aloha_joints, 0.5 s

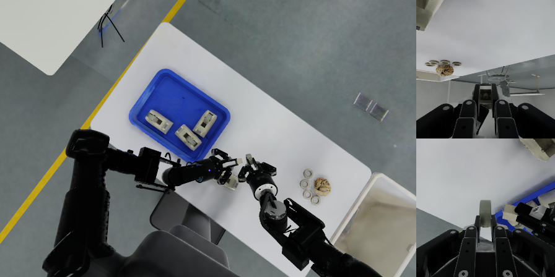R joints 83 -9 -33 92 117 -4 28, 346 -16 175, 35 36 -87, -71 70 1, 18. L joints -36 23 2 -95 124 3 27, 310 33 149, 58 -58 -57, 71 71 0, 17. Camera 306 148 1003, 3 2 -100, 56 -83 0
[-0.621, 0.409, 0.041, -1.653, 2.164, 0.052, 0.469, 0.19, 1.453, -0.165, -0.569, 1.607, 2.047, -0.073, 0.489, 0.21]

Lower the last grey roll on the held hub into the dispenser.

[-0.654, 0.348, 0.020, -1.596, 2.130, 0.026, 0.453, 0.15, 1.452, -0.167, -0.569, 1.607, 2.047, -0.072, 0.489, 0.00]
